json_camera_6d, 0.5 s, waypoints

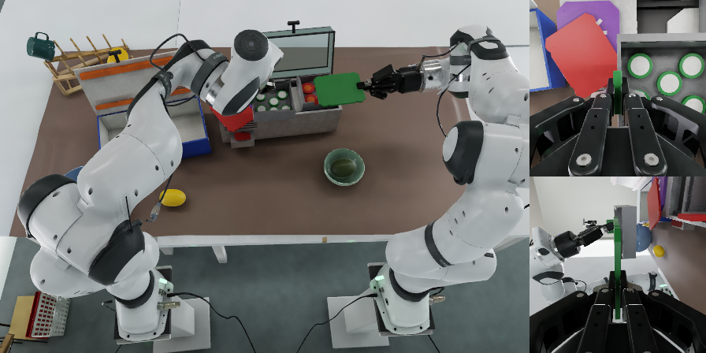R 279 -261 1101, -99 14 1, 7 44 90, 7. L -38 -235 1088, -4 7 100, 100 -9 4, 9. Camera 1163, 0 -44 -90
{"right": {"position": [0.279, -0.261, 1.101], "rotation": [-0.122, -0.888, 0.443, 0.074, 0.437, 0.896], "gripper": 0.007}, "left": {"position": [-0.038, -0.235, 1.088], "rotation": [-0.090, -0.993, 0.072, 0.995, -0.087, 0.042], "gripper": 0.009}}

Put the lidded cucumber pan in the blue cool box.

{"right": {"position": [0.255, -0.257, 1.101], "rotation": [-0.122, -0.890, 0.439, 0.073, 0.433, 0.898], "gripper": 0.000}, "left": {"position": [-0.029, -0.229, 1.076], "rotation": [-0.107, -0.991, 0.080, 0.994, -0.104, 0.032], "gripper": 0.000}}
